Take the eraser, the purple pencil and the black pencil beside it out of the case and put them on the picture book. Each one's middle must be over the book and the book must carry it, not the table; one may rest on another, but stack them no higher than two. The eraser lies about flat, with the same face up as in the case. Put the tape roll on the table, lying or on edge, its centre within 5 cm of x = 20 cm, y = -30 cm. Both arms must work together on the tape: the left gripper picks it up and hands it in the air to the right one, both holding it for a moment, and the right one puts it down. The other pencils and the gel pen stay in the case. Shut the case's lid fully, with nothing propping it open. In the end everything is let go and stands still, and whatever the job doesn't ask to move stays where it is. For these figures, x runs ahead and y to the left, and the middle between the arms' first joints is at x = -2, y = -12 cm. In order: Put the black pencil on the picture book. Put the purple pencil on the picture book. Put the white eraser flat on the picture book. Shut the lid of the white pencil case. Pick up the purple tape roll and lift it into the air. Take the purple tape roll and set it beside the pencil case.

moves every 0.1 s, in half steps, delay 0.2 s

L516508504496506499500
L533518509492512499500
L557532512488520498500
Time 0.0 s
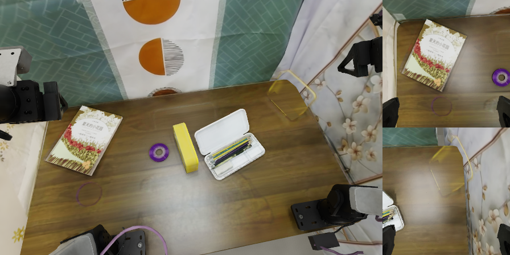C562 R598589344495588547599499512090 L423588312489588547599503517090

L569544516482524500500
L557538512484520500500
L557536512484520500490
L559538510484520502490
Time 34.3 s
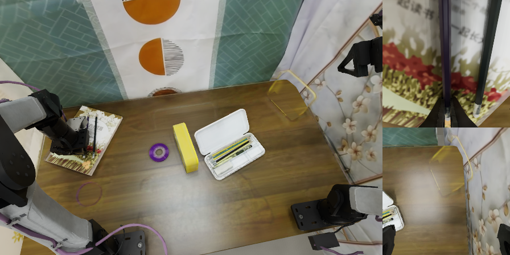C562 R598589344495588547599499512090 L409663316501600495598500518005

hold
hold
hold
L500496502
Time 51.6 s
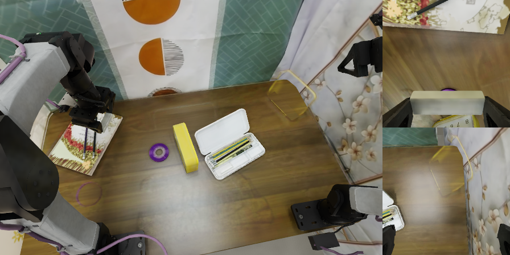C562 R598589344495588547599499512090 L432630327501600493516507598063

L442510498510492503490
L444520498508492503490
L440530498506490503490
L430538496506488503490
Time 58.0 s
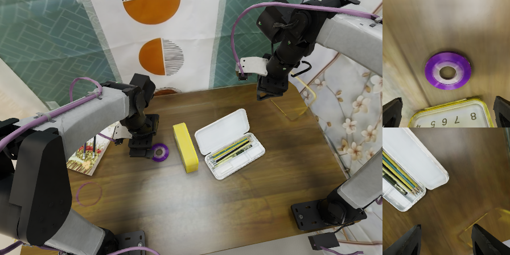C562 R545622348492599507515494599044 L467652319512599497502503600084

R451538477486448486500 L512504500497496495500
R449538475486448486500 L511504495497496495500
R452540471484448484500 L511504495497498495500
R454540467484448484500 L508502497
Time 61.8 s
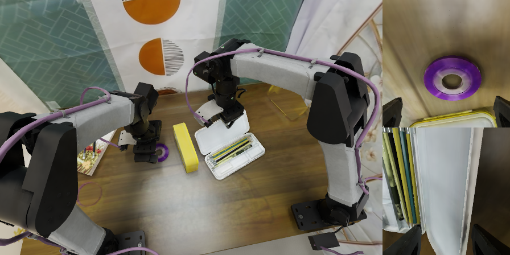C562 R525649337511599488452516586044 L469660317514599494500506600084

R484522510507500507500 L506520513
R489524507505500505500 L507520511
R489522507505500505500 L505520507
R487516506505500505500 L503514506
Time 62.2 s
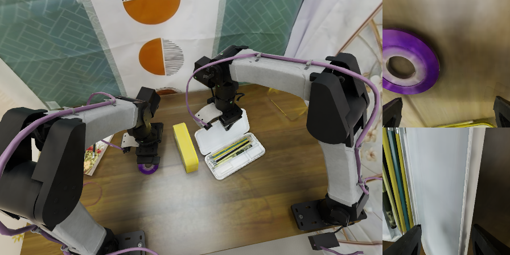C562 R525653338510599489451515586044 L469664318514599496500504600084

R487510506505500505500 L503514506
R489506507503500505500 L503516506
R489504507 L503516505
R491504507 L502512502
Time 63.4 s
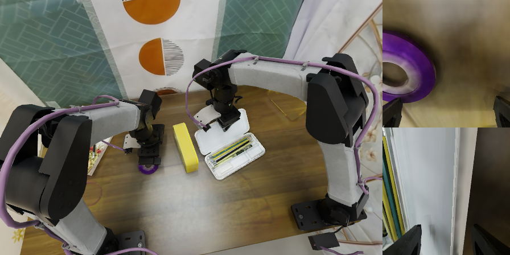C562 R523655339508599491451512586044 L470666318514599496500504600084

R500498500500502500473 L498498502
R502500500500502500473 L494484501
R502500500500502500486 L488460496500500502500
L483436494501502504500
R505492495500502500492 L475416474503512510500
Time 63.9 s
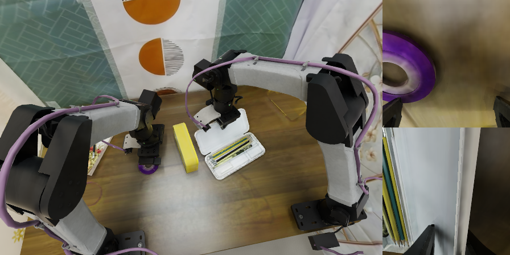C562 R523655338508599491451512587020 L470666318514599496500504600084

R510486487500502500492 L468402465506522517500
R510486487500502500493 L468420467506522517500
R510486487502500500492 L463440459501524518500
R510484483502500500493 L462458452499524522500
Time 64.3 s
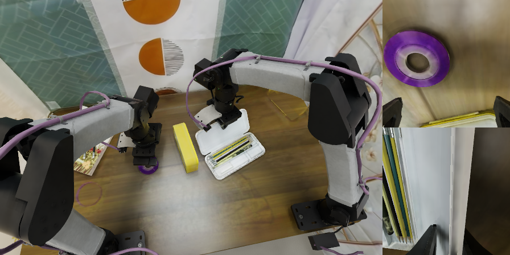C562 R524653337508599490452513587015 L467655314510599497506502600084

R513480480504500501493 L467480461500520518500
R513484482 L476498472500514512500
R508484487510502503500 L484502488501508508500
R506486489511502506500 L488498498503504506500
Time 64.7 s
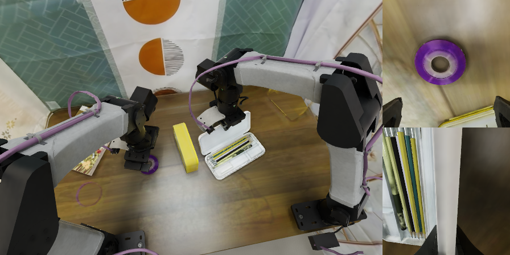C562 R527651333509599489452514586006 L464653309503600495514504599084

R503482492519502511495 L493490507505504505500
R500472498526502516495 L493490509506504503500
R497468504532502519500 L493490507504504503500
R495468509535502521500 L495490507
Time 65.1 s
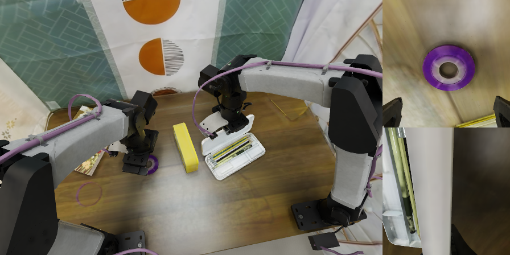C562 R529652329507599492451511587002 L463654308501600495515505599084

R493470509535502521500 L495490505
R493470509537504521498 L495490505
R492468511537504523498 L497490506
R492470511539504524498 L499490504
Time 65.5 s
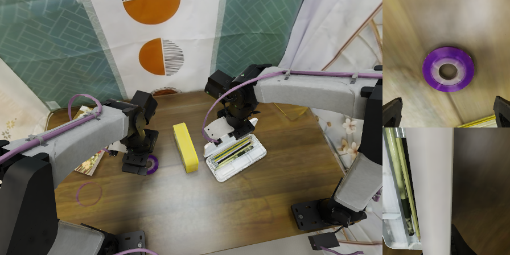C562 R530651326500600503450497587002 L463654308500600495517505598084

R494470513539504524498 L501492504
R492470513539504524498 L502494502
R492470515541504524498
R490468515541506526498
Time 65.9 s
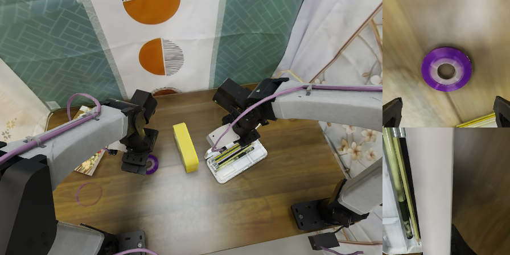C562 R532650323493598516451482585002 L463653309500600496517503598084

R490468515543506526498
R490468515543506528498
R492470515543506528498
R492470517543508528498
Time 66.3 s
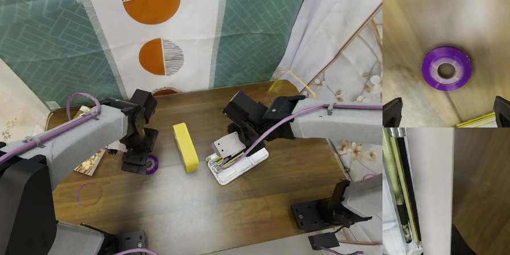C562 R533650320485594529452467582002 L463653308500600496517504598084

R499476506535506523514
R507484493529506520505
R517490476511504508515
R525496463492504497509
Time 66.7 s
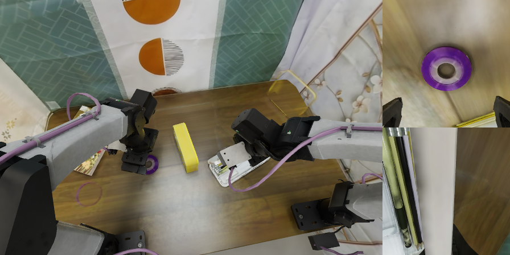C562 R536652317479589540454455577010 L463653308500600496517504598084

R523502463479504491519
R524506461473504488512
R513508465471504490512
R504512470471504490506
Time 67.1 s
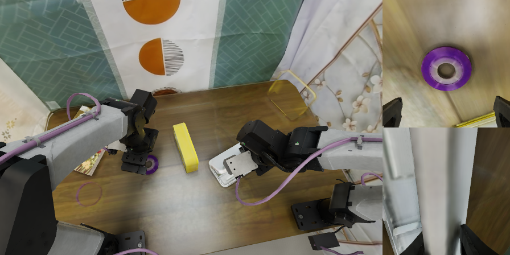C562 R541654310484593534452463580029 L463653308500600496517504598084

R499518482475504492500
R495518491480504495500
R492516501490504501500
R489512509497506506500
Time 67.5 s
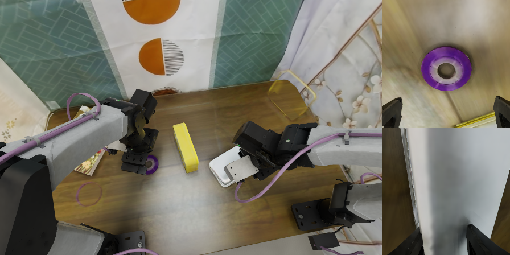C562 R542659305492598520449479584034 L463653308500600496517504598084

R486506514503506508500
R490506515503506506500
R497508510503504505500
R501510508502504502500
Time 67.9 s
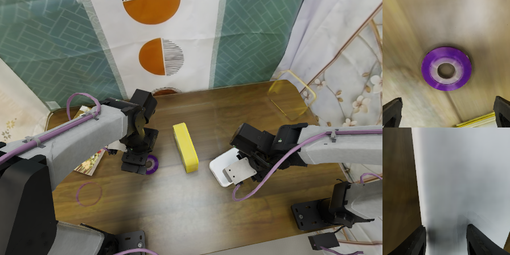C562 R542662304493598517449481584034 L463653308500600496517504598084

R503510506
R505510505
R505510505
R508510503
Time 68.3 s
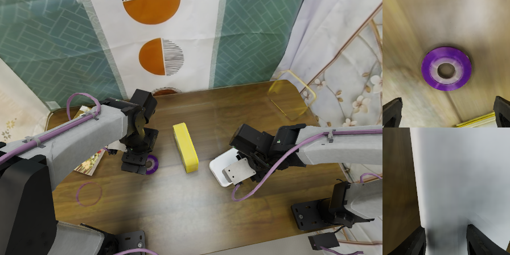C562 R542662304492598517449481584035 L463653308500600496517504598084

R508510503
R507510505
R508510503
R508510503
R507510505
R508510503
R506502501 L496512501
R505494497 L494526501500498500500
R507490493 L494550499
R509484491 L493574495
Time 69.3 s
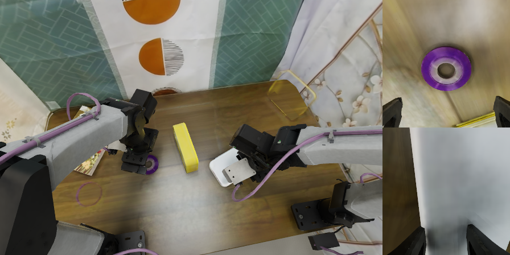C562 R542662304492598518450481584035 L463653309500600497517503598084

R511486491506504503522 L491582491
R508488497509504505522 L493576495
R503494505513504508512 L496560501
R498500514515504510500 L496548501
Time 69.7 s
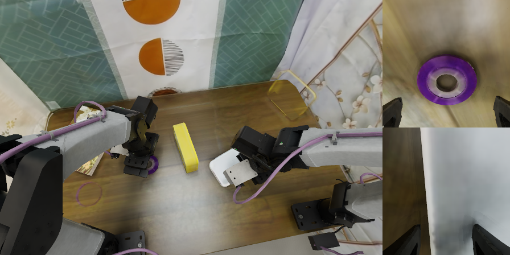C562 R544662302492598517450481585057 L462662308500600496517504599084

R491500521516504512500 L496538497
R488500527514504512500 L495530491
R485498532513504508500 L493524489
R483498536509504505500 L492522487
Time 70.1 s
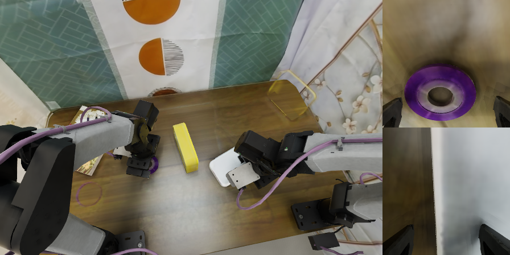C562 R544663303490597521451476584057 L463665310501600499517501599084

R483496538508504503500 L492522483494500501500
R483496538506502503500 L492522483494500501500
R485496534 L494520485494500501500
R490496527 L497512494
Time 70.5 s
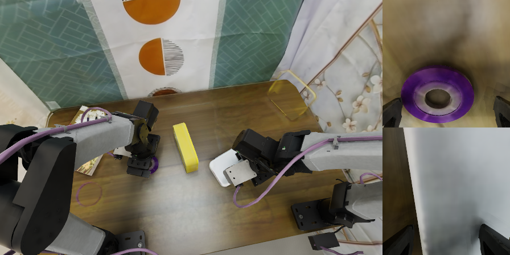C562 R541663306488596524452474584057 L462666309501600498516502599084

R490496527 L500504498
R488496527 L500504498
R488496531 L500504498
R490496527 L500504498
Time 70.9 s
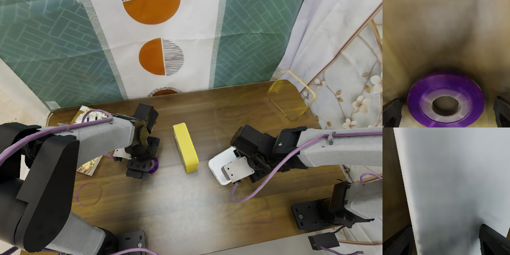C562 R541663308489596524452474584057 L462667308500600497516503599084

R493496521 L500504498
R496496518 L498504498
R496496516 L500504498
R496496518 L500504498
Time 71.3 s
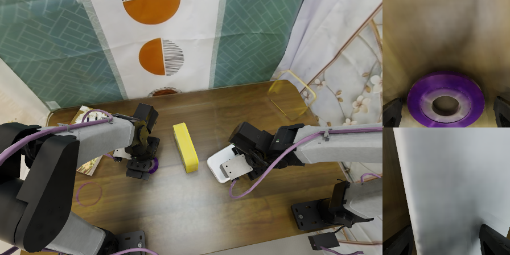C562 R540663309489596524452474584057 L462667308500600497516503599084

R496496518 L500504498
R496496516 L500504498
R497496510 L500504498
R497496508 L500504498
R497496508 L500504498
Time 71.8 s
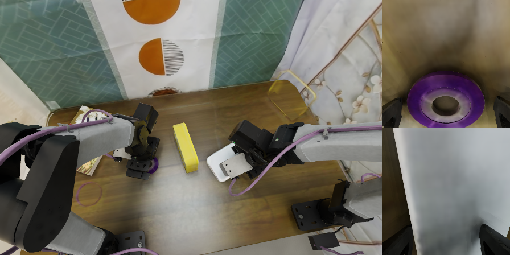C562 R540663310488596524452474584057 L462667308500600497516503599084

R497496508 L500504498500500500466
R497496508 L500504498500500500466
R495498505 L499504496498500500481
R495496503 L499504496498500500484
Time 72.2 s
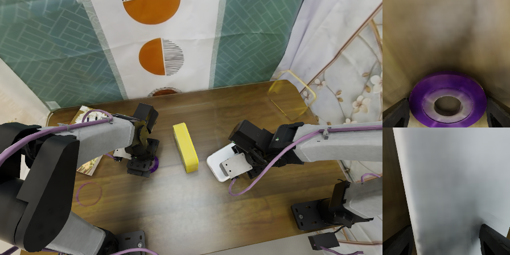C562 R540663310488596524452474584057 L462667309501600498516502599067

R495496503 L499504496498500500484
R497498504 L499504496498500502484
R497498504 L499504496
R498498502 L499504496
R498498502 L499504496
R498498502 L499504496
L499504496
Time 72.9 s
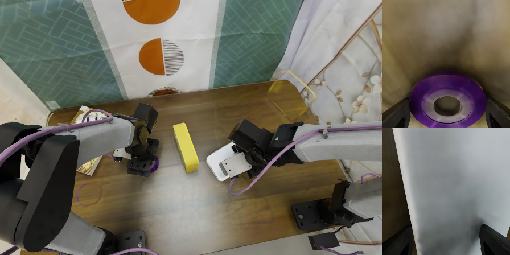C562 R539663311488596525452473584057 L462667309501600498516502599067

L499504496
L499504496
L499504496
L499504496
L499504496
L499504496
L499504496
R503488490 L499488496
R506478483 L501474496
R508456483 L505446497498502500490
R510436485 L510420499496502497490
R509418491500490500500 L527396512499504490490
R515410494500482500500 L542386516498508484490
R523410497500474498491 L549388509493510481490
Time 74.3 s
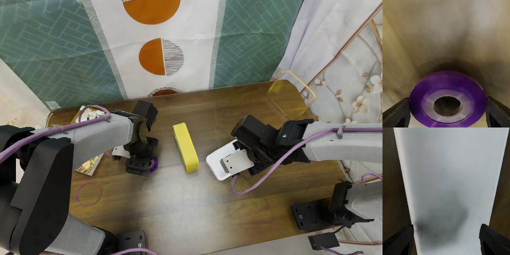C562 R538654312484595528453468583057 L463660310501600496516503599067

R527414498501468496491 L552392501489510478490
R529418498501464494482 L555394496487512478490
R527420494503460496487 L557398494487512478490
R529418492505460497491 L560408492485514478490
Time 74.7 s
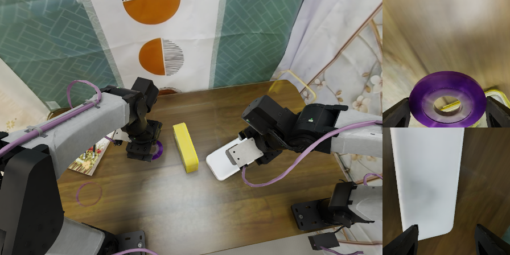C562 R539638315478593531445462575043 L469645315511599496520502598067

R530418490505460497500 L562418492483514475490
R528416488506458497500 L568428493482514473490
R528418488508458497500 L573432496480514471490
R522444487506462497500 L587444500481516465490
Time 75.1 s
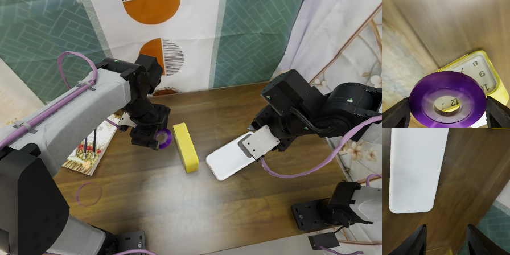C562 R542623318472590533435457562034 L478633318522597492526503597067

R516468490505466497500 L595458501481518461490
R510492487501474496500 L577472495484514468490
R502512488499482496500 L581476495485514466490
R493524491496488499500 L587474502485514462490
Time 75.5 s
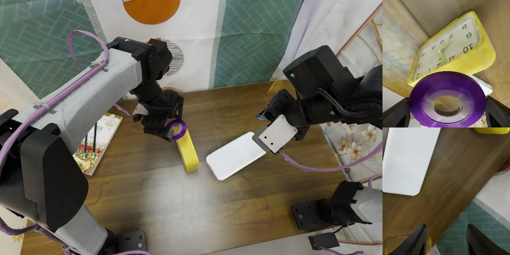C562 R545615319468588534426454549034 L490629322535592483533505594067

R491524493496492499500 L576474504489512466490
R493524491494494499500 L582476503489514464490
R495522489494496499500 L589474502487514462490
R498520488494496499500 L576472503491512466490
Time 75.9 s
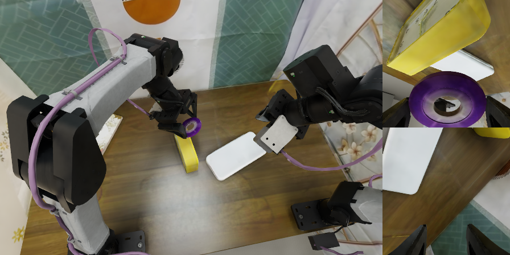C562 R544615320467588534424453546034 L499629323546585475538506592067

R500518488494496499500 L585476502487514462490
R500518486494496499500 L589478502486514458490
R500516488494496499500 L576476503489510464490
R499508492 L581480499487512462490
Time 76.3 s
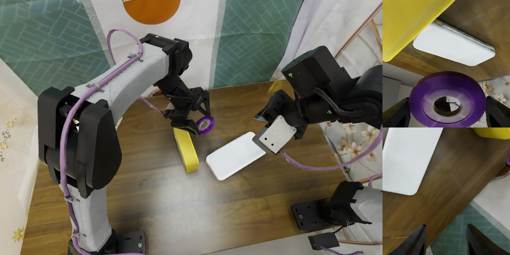C562 R544617319467588533424454546034 L510629326557576468545504589067

R499502496 L589480502486512458490
L574476504491510462490
L575484500489510462490
L571482498489508462490
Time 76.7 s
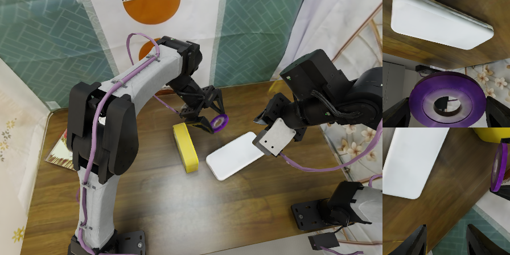C562 R544618318466589531424455546034 L521631328566565461550502587067

L574480504491508460490
L569486497493508467490
L560484492493506475490
L550480489497504479490
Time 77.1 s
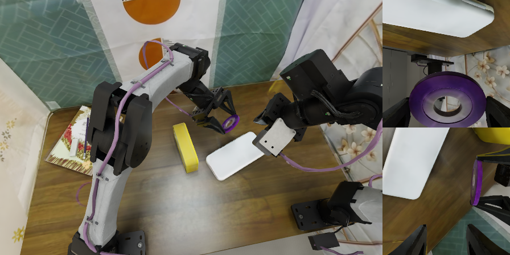C562 R544618318466589531424455546034 L529634329572554456552500585067

L544476492499502482490
L539480493496500483490
L531482494494500487490
L530488490493500489490
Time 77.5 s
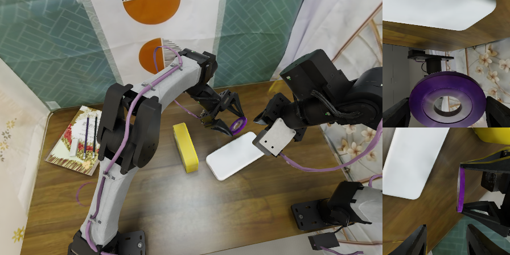C562 R544618318466589531424455546034 L534634328574550455554496584067

L528492486493500491490
L529494484493500491490
L524490485493500493490
L521480491495500491490
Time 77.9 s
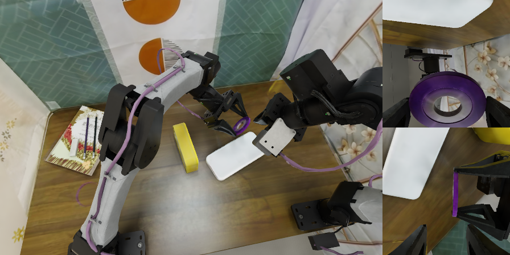C562 R544618318466589531424455546034 L536636327574549454554496584067

L517476494495500491490
L515476492495500491490
L513476492495500491490
L513476492495502491490
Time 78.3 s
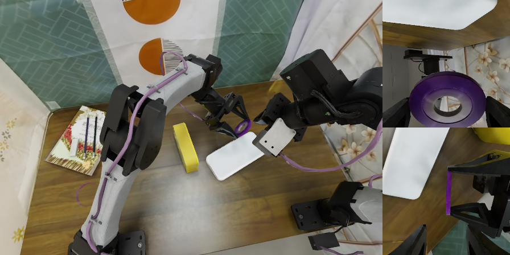C562 R544618318466589531424455546034 L537636327575549454554496584067

L511478491497502494490
L509482493
L505486497
L502488500
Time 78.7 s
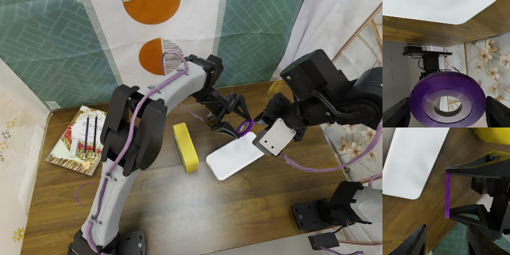C562 R544618318466589531424455546034 L539635326576546453554497584067

L500490502
L498494502
hold
hold
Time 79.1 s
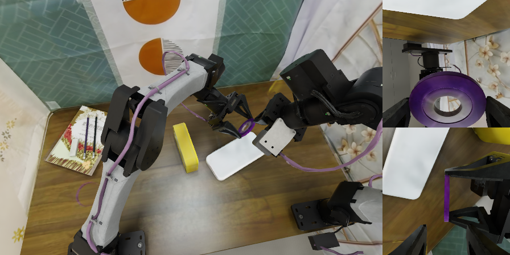C562 R544618318466589531424455546034 L539634326576545453554496584067

hold
hold
R494514503
R485526506
R480534511
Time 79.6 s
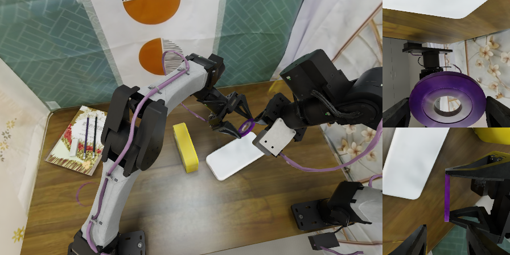C562 R544618318466589531423455546034 L539634326576545453554497584067

R476532515
R475524517
R478516515503502505500
R480508513503502505500
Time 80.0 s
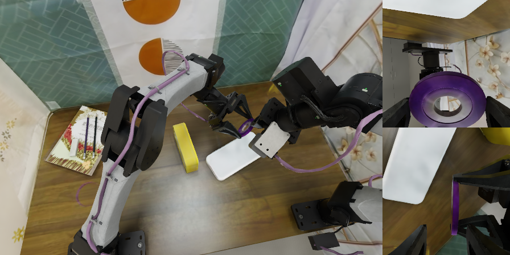C562 R543624319468590530422457546034 L539634326576545453554497584067

R482508512
R483510510
R484516510
R484516510
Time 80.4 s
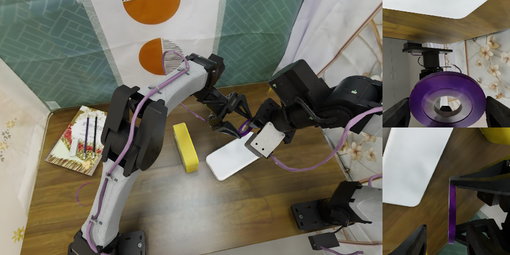C562 R541626320467589531423456546034 L539634326576545453554497584067

R485512508
R487504508
R489500507
R489500505
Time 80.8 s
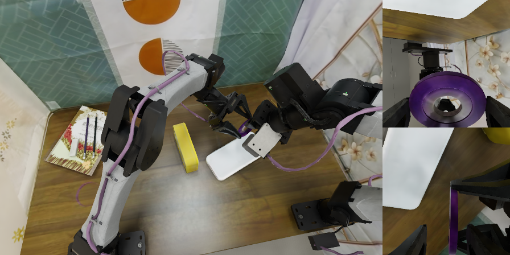C562 R541628321467589530423456546034 L539634326576545453554497584067

R492500503
R492500503
R492500503
R494500501
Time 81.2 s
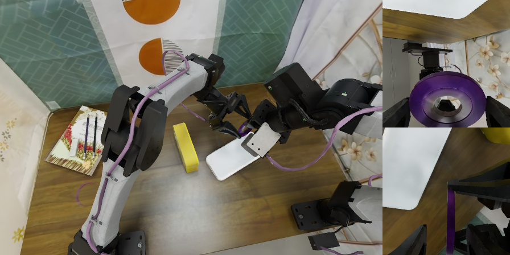C562 R540628321467589531423455546034 L539634326576545453554497584067

R498500502
hold
hold
R500498500500500500466
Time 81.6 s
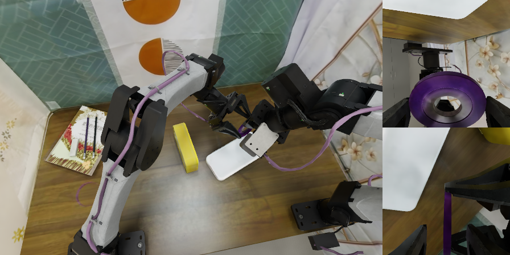C562 R539628322467589531424455546034 L539634326576545453554497584067

R500500500500500500466
R500500500500500500487
hold
hold
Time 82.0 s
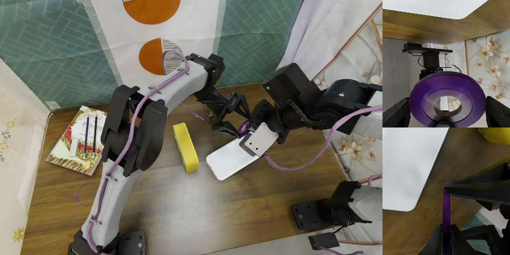C562 R539628322467589531424455547005 L539634326576545453554497584067

R502500500500498500496
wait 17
L500500500500500500514
L500500500500500500511
L491494505500500500517
R502496502500506502495 L483492510500500500508
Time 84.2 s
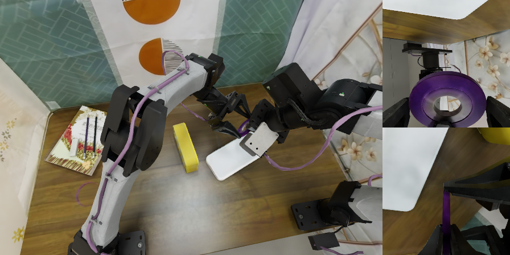C562 R539629321466589530422455544005 L539633326576545453554497584078

R506480501502508502495 L470484516498500500505
R511466495502508502495 L459480523
R526460487496514499495 L452484528
R534456485491520495495 L451494521492500503500
